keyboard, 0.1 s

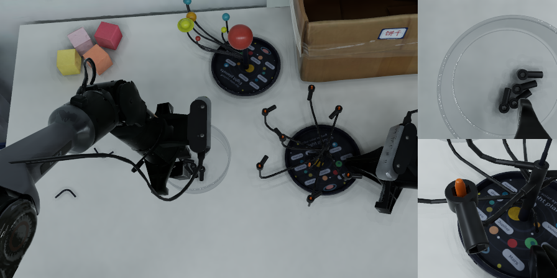R 144 868 332, -79 52 33, 38 0 92, 0. L -130 830 328, 27 96 -2, -3 -1 -100, 29. Camera 884, -10 91 41, 99 11 0

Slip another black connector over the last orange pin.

R> d1 L> d4 f2 x1
